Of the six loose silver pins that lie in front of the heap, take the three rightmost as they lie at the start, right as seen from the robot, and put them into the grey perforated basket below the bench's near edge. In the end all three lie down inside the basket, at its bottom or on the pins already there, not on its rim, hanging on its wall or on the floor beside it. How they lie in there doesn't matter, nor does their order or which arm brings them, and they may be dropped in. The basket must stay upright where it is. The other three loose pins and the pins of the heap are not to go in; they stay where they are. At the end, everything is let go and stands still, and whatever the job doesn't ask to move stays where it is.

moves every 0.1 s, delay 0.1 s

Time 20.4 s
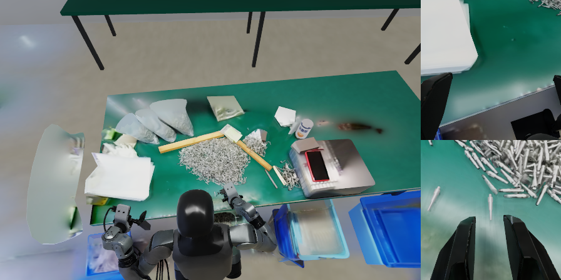C558 R520785346471573561591501542021e559748282 L421745316521557580597496477081e428744254

R500498502
hold
hold
hold
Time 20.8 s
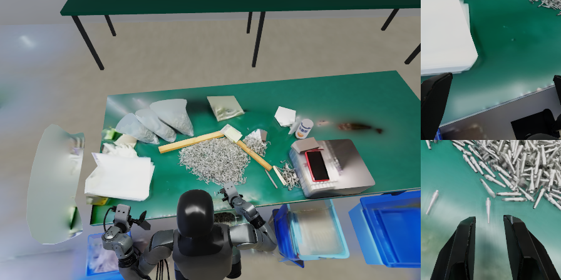C558 R521785346471573562591501542021e559748283 L421745316521557580597496477081e428744254

hold
R498503504
R496506508
R496511509
R496513507
R498512505
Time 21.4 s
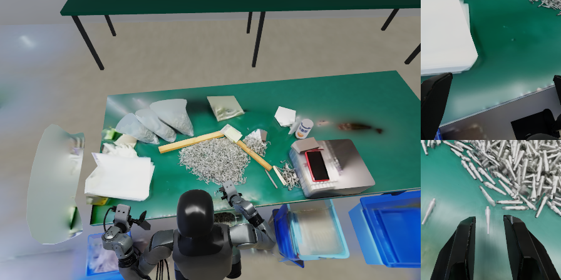C558 R519787349471573562591501542021e558749285 L421745316521557580597496477081e428744254

R498511503
R499509501
R499507500
R499504500
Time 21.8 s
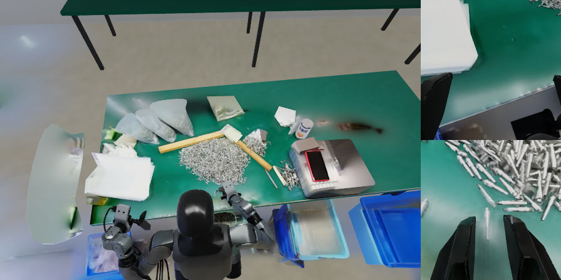C558 R519790350471573562591501542021e557749285 L421745316521557580597496477081e428744254

R499503499
R499503499
R499503498
R499503498
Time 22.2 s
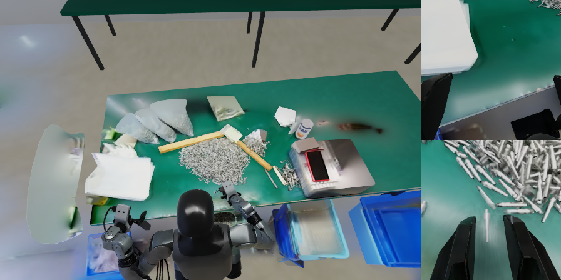C558 R519790351471572563591501542021e557749285 L421745316521557580597496477081e428744254

R499502498
R500503498
R500502498
R500502498
R500502498498500499479
R500502498499500499479
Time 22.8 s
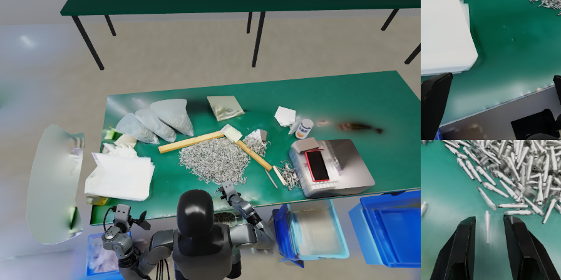C558 R519790351472572563591500541009e557749285 L421745316521557580597496477081e428744254

R499502497499499500492
R499502497
R499502498
R500501499
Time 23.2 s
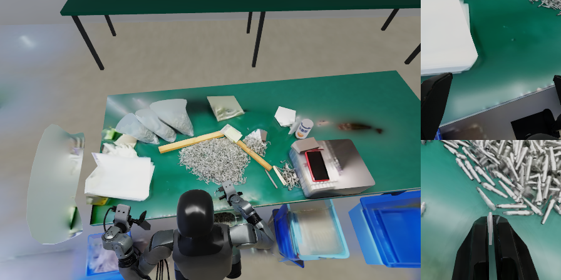C558 R519790351471572563591500542003e557749286 L421745316521557580597496477081e428744254

R501501499
R501501499
R501494498
R501487497499501500498
R501479488
R503472484502504500498
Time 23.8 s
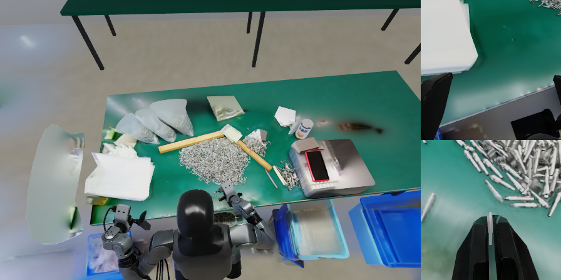C558 R519789347471575559591502542003e557749283 L421745316521557580597496477081e428744254

R503477472503504500498
R504485463503504500498
R503492461504503500498
R502493466506503500498
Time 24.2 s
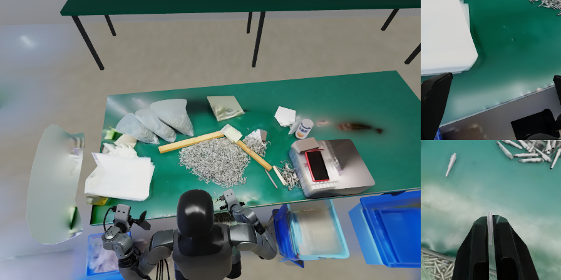C558 R521786331474577558592503538003e558746271 L421745316521557580597496477081e428744254

R501497467506503499498
R501499467506502500498
R499499475506502501498
R498499482506501501498
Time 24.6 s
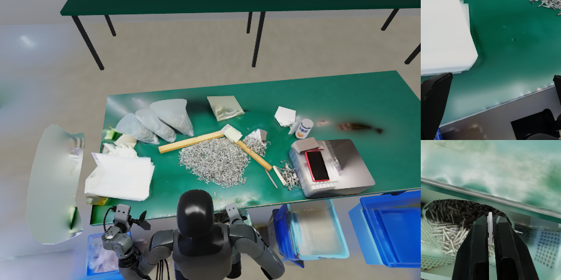C558 R523788317477577559594501535003e560739258 L421745316521557580597496477081e428744254

R498497494505501501498
R499496499504500500498
R499496503503500500498
R499497502
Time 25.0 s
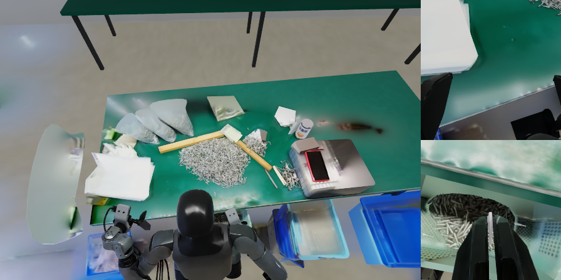C558 R522789315477575562594501534003e560736254 L421745316521557580597496477081e428744254

R499497502
R499497502
R499497502
R499497501
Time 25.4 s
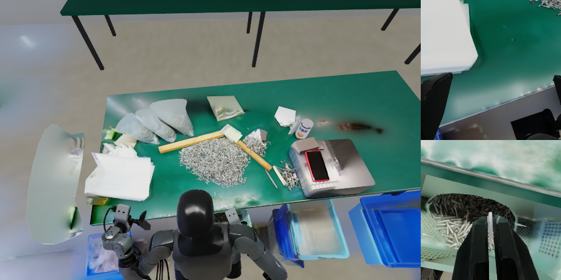C558 R522788315477575562594501534003e560736254 L421745316521557580597496477081e428744254

R500498501
hold
hold
hold
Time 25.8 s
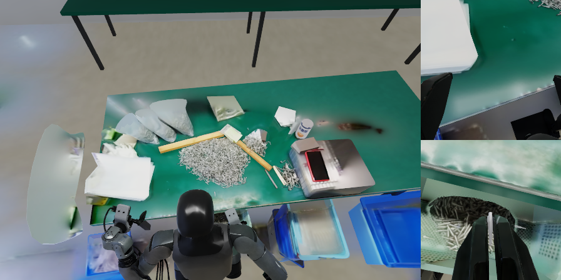C558 R522788316476574563594501534003e560736254 L421745316521557580597496477081e428744254

R501500500500500500540
R500500500500500500540
R500500500500500500540
R500500500500500500540
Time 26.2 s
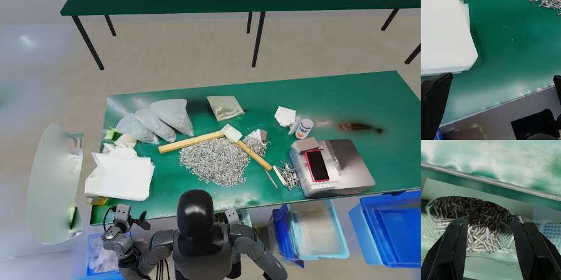C558 R522788316476574563594501535047e560736254 L421745316521557580597496477081e428744254

R500500500500500500535
R500500500500500500519
R500500500500500500505
hold
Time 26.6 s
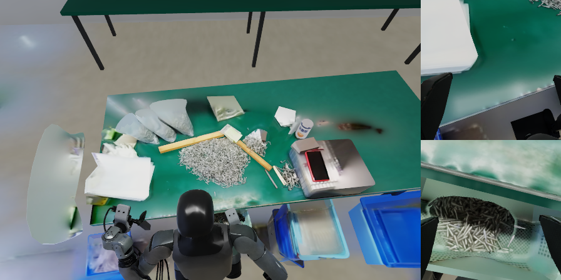C558 R522788316476574563594501535081e561735254 L421745316521557580597496477081e428744254

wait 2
R507496501500495500500
R515492502500489500500
R525485505500482501500
R531480508501477502500
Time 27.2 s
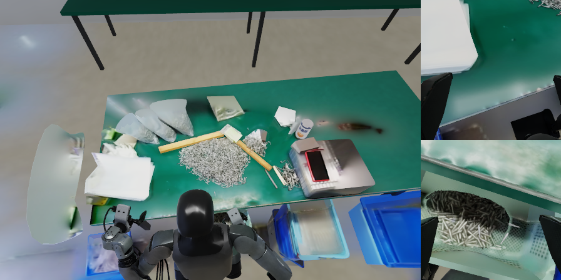C558 R527786315469575558589500546081e565729256 L421745316521557580597496477081e428744254

R530481509502480501500
R524483511503485501500
R514489510503493501500
R508495507502497500500
